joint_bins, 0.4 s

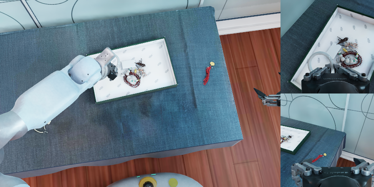R joints -85 55 72 107 14 -34 -56, 418 -449 231, 75 31 -59, 40 -92 2, 104. L joints -13 -58 69 -78 -66 41 2, 594 56 82, 34 -30 -89, -82 -56 -13, 9. Camera 133 25 1274, 28 -4 -96, -14 -99 0

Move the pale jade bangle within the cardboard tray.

128 128 128 128 128 128 128 255 123 125 137 132 125 129 131 6
